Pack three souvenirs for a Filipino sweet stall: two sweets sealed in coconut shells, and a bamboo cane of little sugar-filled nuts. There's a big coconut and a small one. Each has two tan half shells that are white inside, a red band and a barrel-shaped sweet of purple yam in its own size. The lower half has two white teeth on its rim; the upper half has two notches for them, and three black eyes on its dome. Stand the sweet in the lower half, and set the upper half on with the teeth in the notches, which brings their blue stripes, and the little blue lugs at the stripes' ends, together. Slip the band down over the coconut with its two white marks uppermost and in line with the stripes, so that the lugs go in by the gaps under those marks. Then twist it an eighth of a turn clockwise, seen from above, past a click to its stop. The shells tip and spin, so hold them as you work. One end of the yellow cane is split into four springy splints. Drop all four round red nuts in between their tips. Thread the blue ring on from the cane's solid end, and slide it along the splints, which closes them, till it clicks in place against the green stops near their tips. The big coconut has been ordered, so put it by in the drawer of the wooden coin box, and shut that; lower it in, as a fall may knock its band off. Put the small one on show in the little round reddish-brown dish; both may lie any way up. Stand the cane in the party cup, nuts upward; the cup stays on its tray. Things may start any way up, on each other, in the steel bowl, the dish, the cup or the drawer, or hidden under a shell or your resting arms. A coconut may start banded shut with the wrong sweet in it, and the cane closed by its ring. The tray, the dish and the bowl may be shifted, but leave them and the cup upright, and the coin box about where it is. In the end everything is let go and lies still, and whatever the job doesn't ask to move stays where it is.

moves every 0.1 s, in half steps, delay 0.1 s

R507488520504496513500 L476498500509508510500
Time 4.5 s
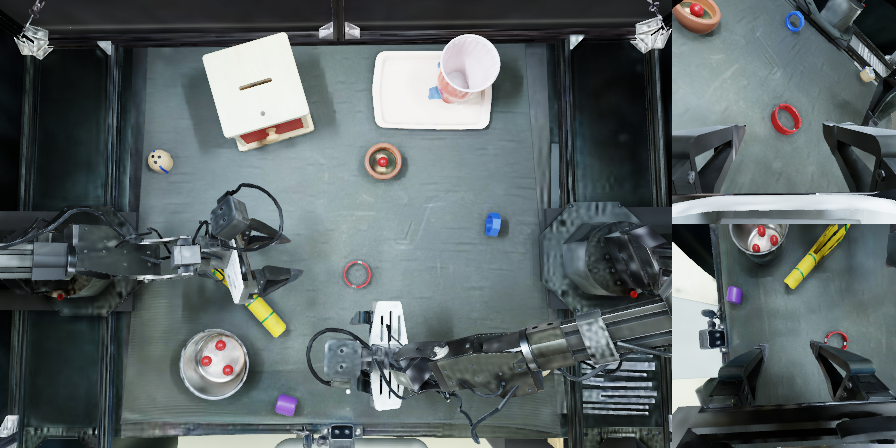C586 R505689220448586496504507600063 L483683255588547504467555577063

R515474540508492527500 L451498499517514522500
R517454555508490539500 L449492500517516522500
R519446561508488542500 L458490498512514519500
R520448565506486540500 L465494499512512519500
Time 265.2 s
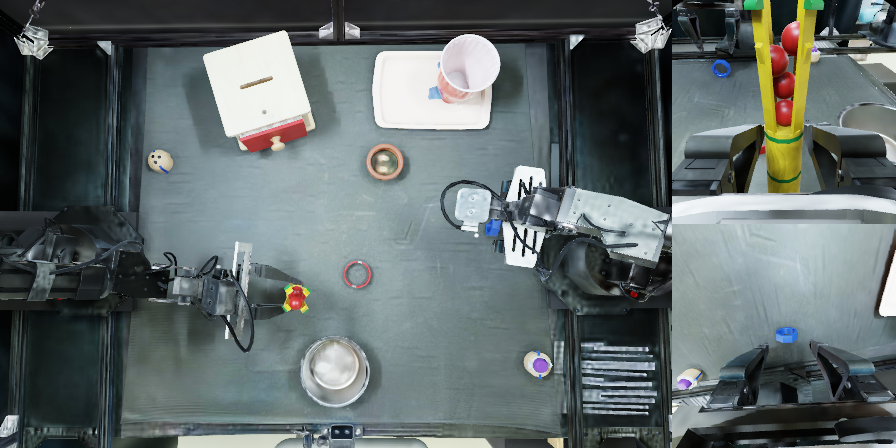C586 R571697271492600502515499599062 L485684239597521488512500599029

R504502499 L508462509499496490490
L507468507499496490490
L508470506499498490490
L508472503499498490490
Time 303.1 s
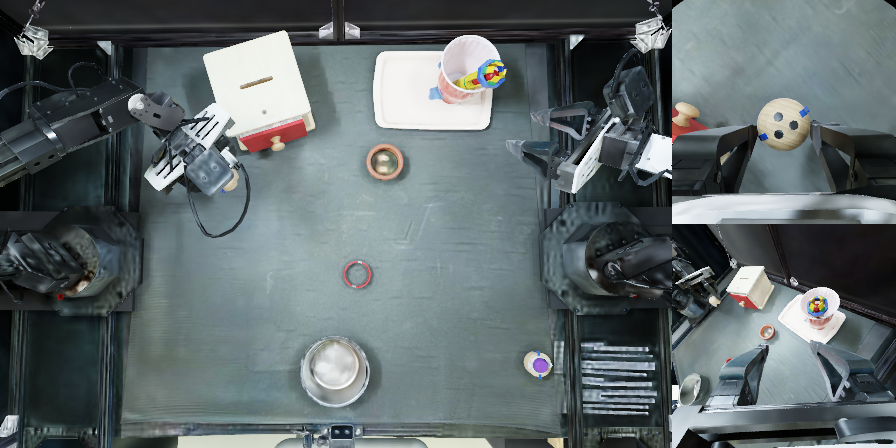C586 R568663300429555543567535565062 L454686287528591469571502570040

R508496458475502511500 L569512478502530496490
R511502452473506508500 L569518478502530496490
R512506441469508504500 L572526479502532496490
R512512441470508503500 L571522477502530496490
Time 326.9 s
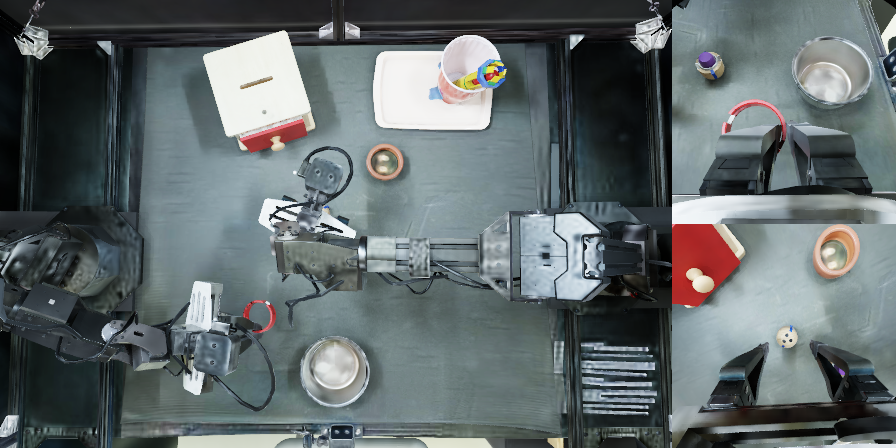C586 R492701274514593535593500463061 L470677225571570492510501599003

R497512508
R498508507
R497508505
R497508505
R498510507
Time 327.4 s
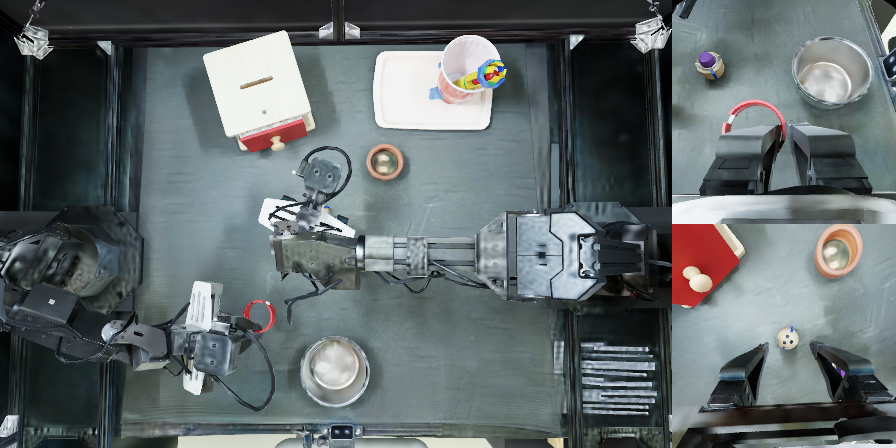C586 R492702275514593535593500464061 L470677225571570492510501599003

R498506504
R497502503
hold
hold
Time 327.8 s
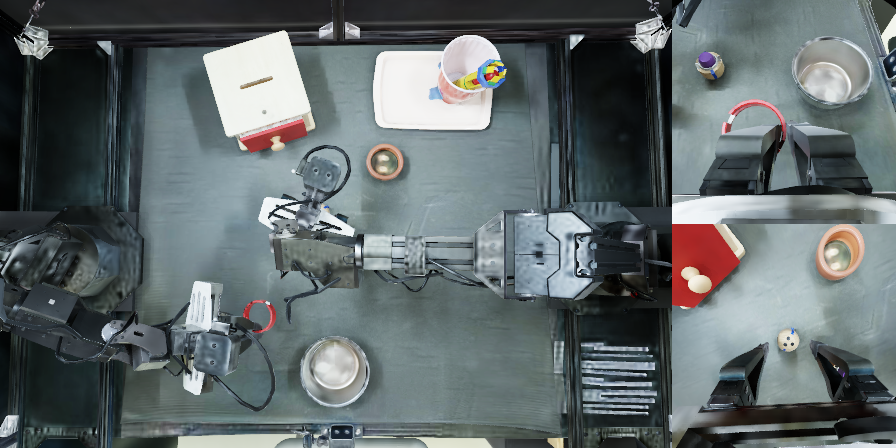C586 R491702275514593535593499464061 L470677225571570492510501599003

hold
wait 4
R500514500
R503526503
R503532503
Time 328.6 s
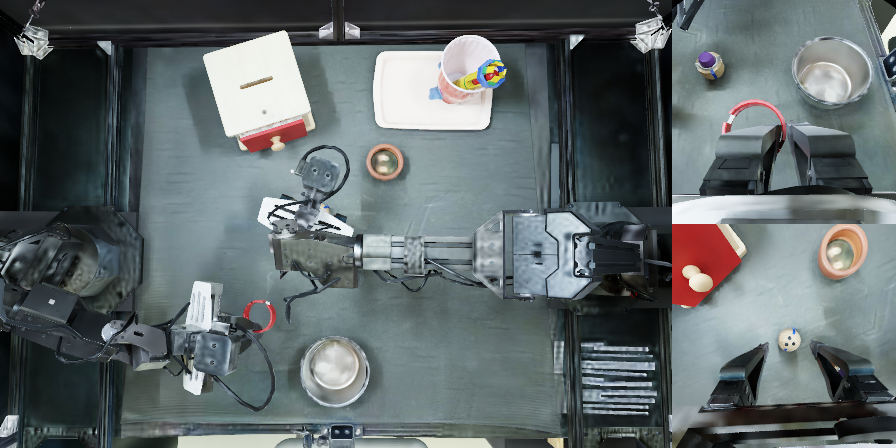C586 R490703275513593535594500465061 L470677225571570492510501599003

R508526503
R508522503
R510524505
R511526503
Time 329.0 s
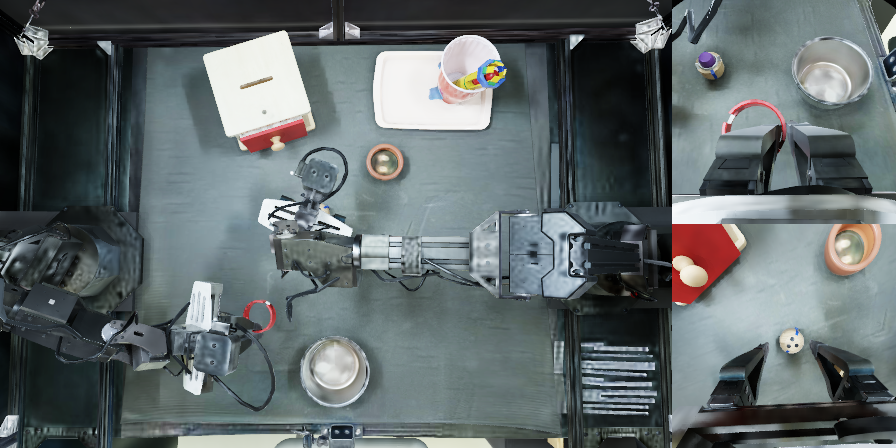C586 R490707275513593535594501465061 L470677225571570492510501599003

R512526505
R511526503
R510524505
R511518503
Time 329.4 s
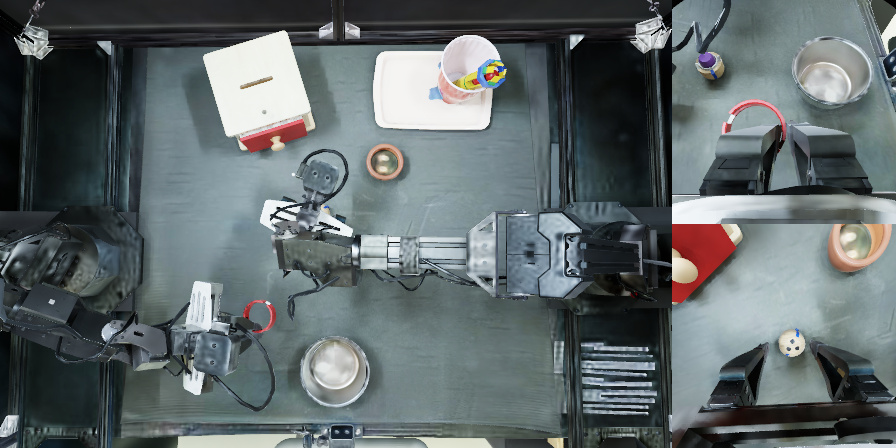C586 R490710275513593535594501465061 L470677225571570492510501599003

R511510503
R511508503
R510506505
R510506505
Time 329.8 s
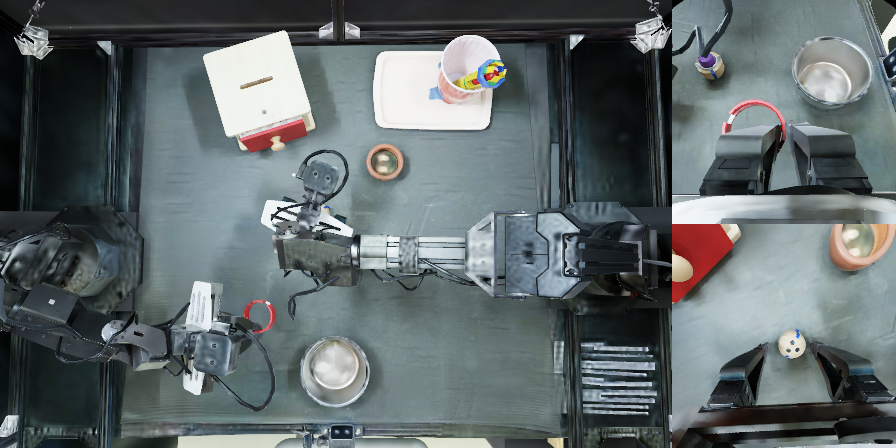C586 R491710276513593535594500465061 L470677225571570492510501599003

R507504502
R506504500
hold
hold
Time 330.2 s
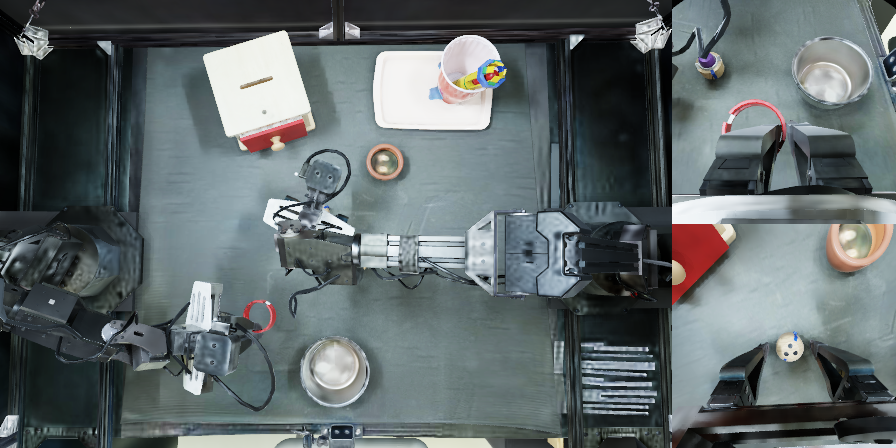C586 R492711276514593535593499464061 L470677225571570492510501599003

hold
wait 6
R499498501501500501460
R500500500501498501460
R500498500500498500460
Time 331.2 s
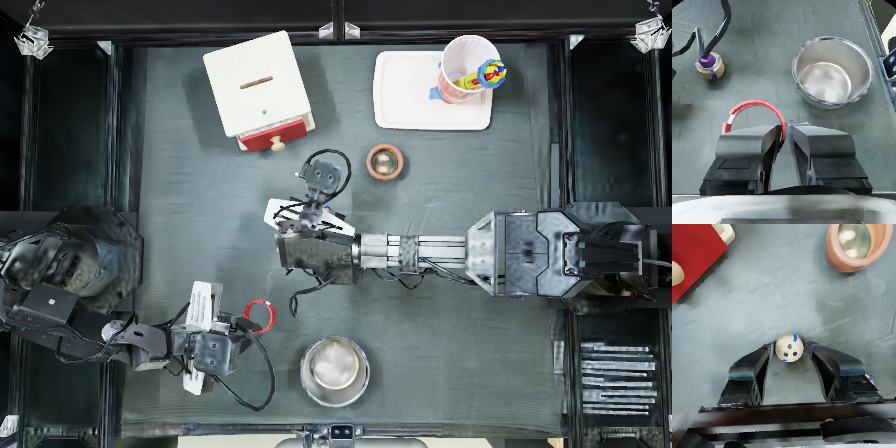C586 R492711276514592535593499464039 L470677225571570492510501599003

R500498497500500500461
R499498499499500501461
R497498500500500503461
hold
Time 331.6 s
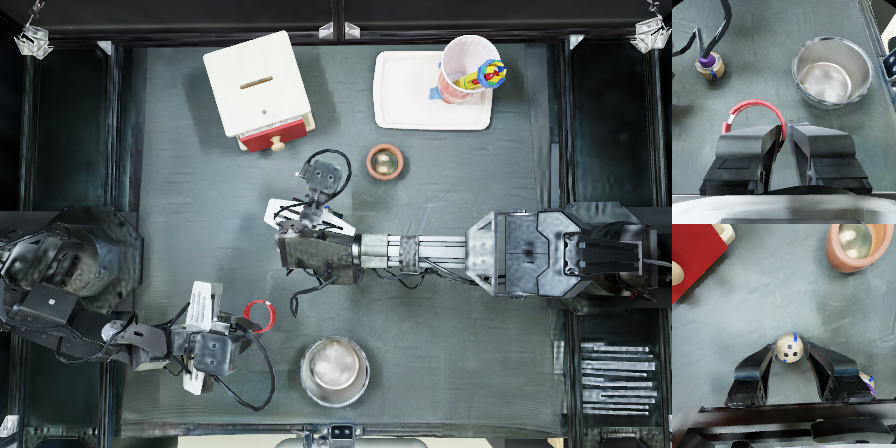C586 R492711276514592535593500464039 L470677225571570492510501599003

hold
hold
hold
R508464491
R515428487500504500490
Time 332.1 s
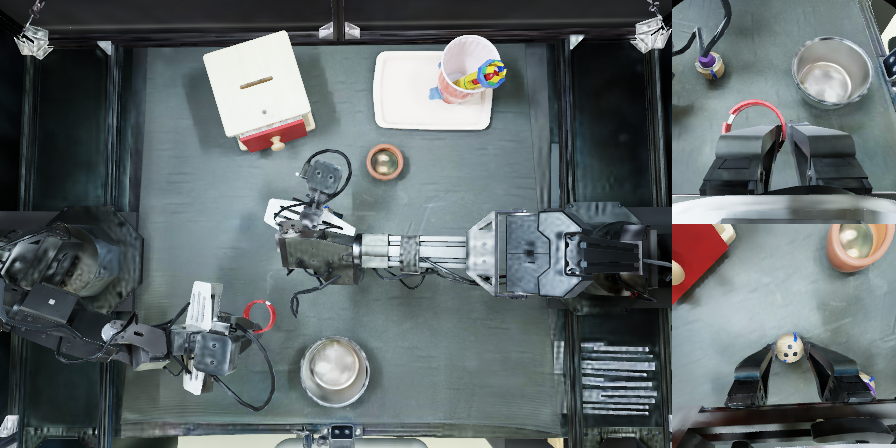C586 R492711276513593535593500464039 L470677225571570492510501599003

R543412467500510500490
R567416446500514500490
R580422431500516500490
R586428426499516499490
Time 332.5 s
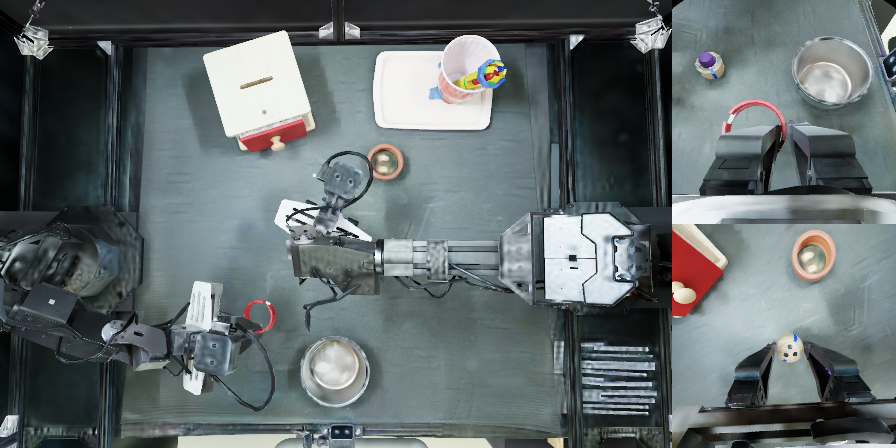C586 R502696269516593534589501455039 L470677225571570492510501599003

R571444426499518499490
R552460429499520499490
R515490427499520496490
R486510430499518496490
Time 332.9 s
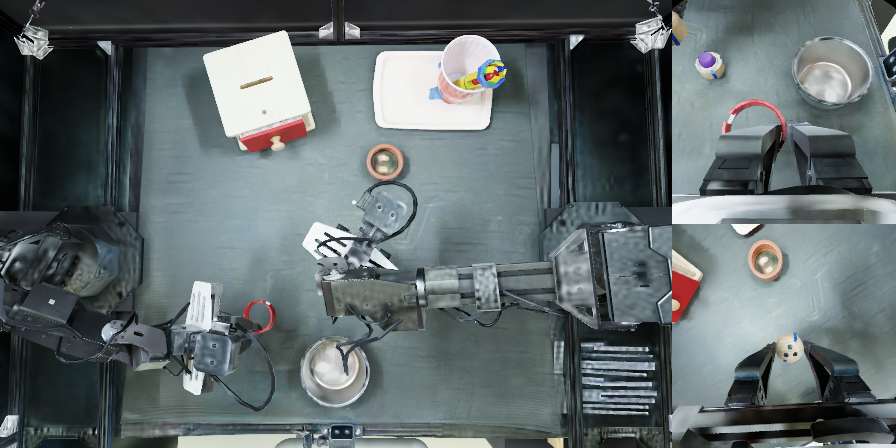C586 R511688258520593531582501443039 L470677225571570492510501599003

R473518443500514497490
R471524456500512497490
R472526463500510497490
R474526467500508497490
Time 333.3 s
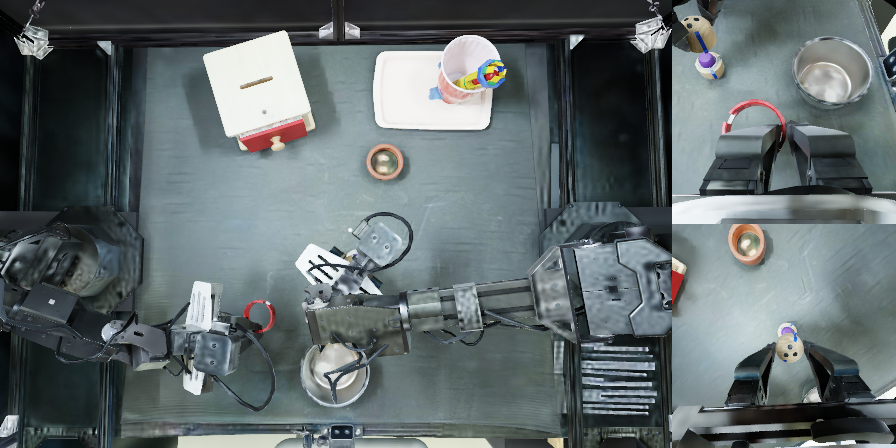C586 R506690250523593529577501436039 L470677225571570492510501599003

R476522473500506497490
R480520475
R484516479499504499490
R487516479
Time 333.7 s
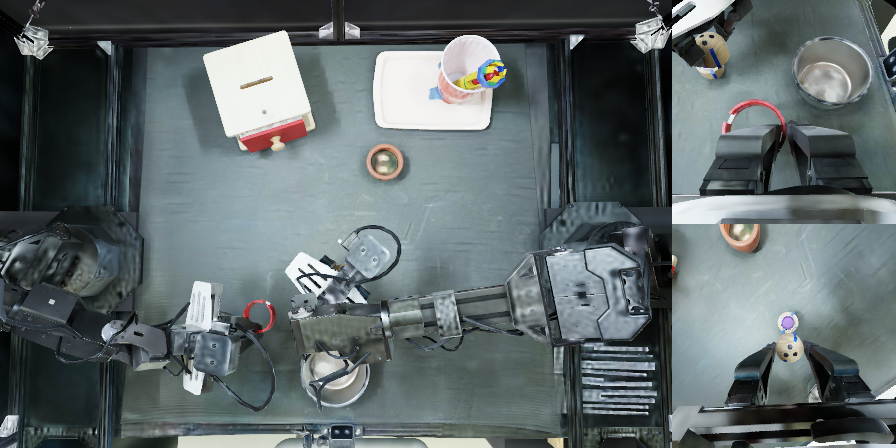C586 R503693247524593528574501433039 L470677225571570492510501599003

R487514482499502499490
R488514481500502497490
R487514479
R491512484
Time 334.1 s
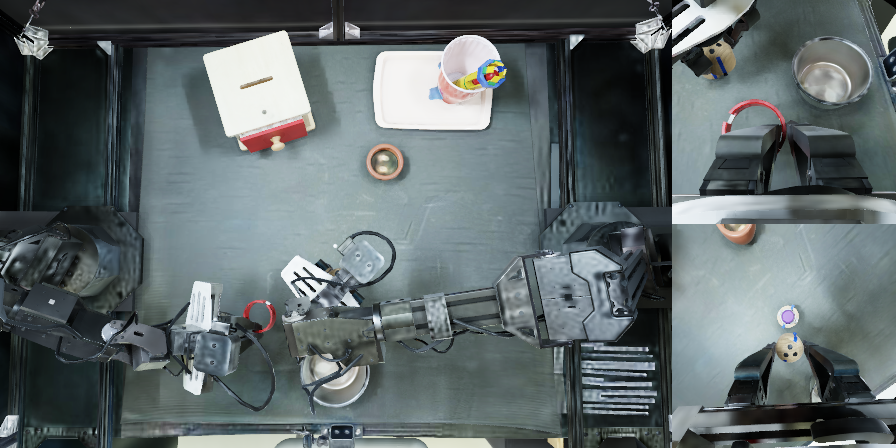C586 R501694245525593528573501431039 L470677225571570492510501599003

R495508488
R498508491
R498508491
R497506494
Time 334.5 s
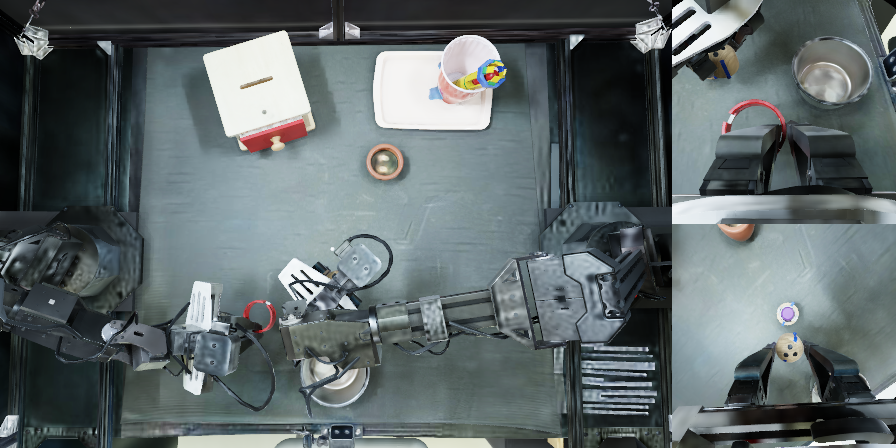C586 R500694244525593528573501432039 L470677225571570492510501599003

R499504493
R500502494
hold
hold
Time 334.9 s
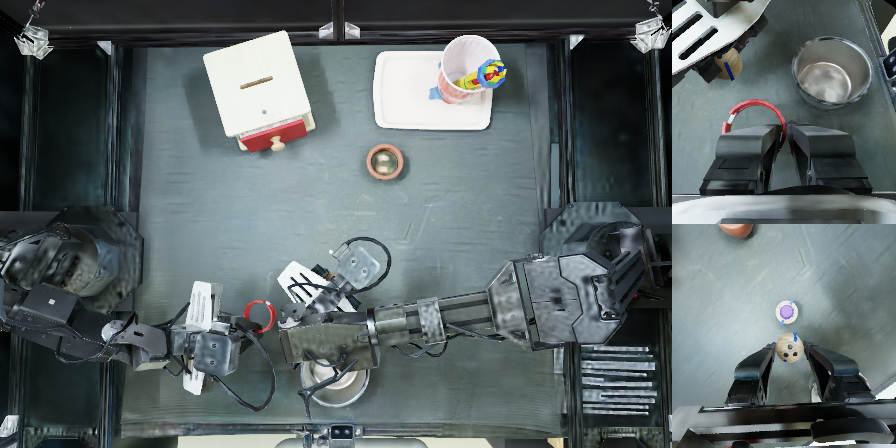C586 R500695243525593528573500432039 L470677225571570492510501599003

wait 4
R519502521500502500490
R536506540
R529498538
R527492545
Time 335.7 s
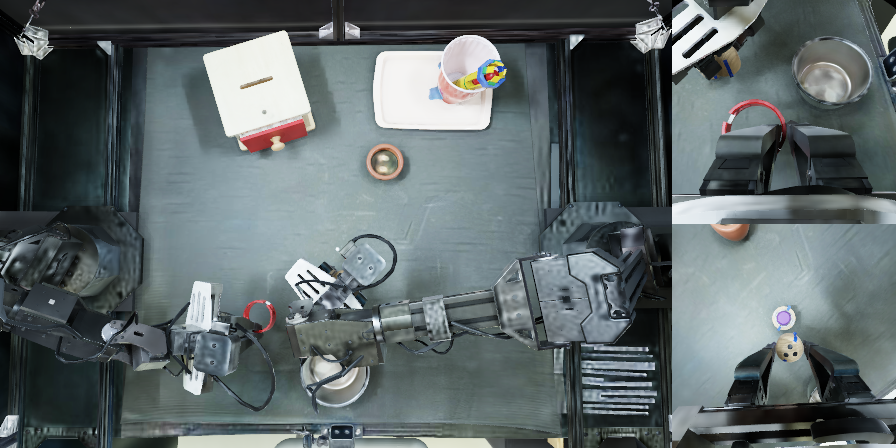C586 R504697246526592528573499432039 L470677225571570492510501599003

R530494546
R530494543
R524492535
R513494523
